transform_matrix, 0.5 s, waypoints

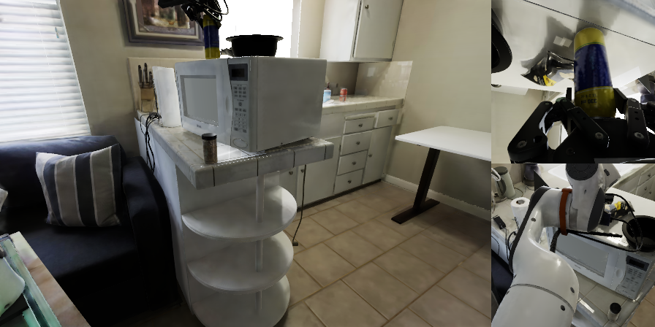R 766 92 424, 70 8 -71, -12 99 0, 64. Camera 59 -628 271, 73 58 -36, 62 -78 -1
matrix: -0.703 -0.119 0.701 0.766 -0.086 0.993 0.083 0.092 -0.706 -0.002 -0.709 0.424; gripper: 0.064

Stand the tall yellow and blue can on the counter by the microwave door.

matrix: -0.704 -0.119 0.700 0.765 -0.086 0.993 0.083 0.092 -0.705 -0.002 -0.709 0.434; gripper: 0.017
